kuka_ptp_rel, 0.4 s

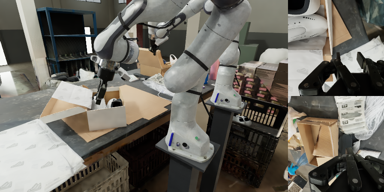R joints 7 11 -4 -110 -28 128 23, 645 -350 282, 19 -38 -90, 12 92 -36, 0. L joints 0 -29 31 -164 48 148 -64, 353 501 198, 20 28 -94, -80 59 0, 42. Camera -290 937 540, 58 -71 -39, -77 -64 1

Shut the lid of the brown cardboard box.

R: PTP_REL {A1 -3.81, A2 0.88, A3 -0.68, A4 3.60, A5 4.56, A6 -1.21, A7 -7.19}
R: GRIP(0.0)
L: GRIP(41.6)
